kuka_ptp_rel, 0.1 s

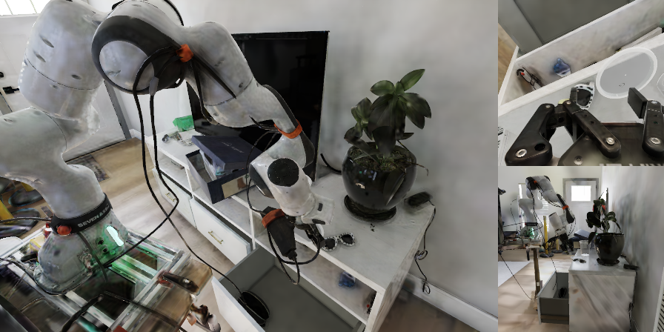R joints -75 47 22 -116 61 178 -80, 343 -500 568, 39 -9 -91, 64 75 20, 69. Camera -203 -629 1168, 73 45 -52, 48 -88 -9

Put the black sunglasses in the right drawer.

PTP_REL {A1 0.01, A2 0.23, A3 0.28, A4 0.57, A5 0.59, A6 0.74, A7 0.41}
GRIP(67.9)
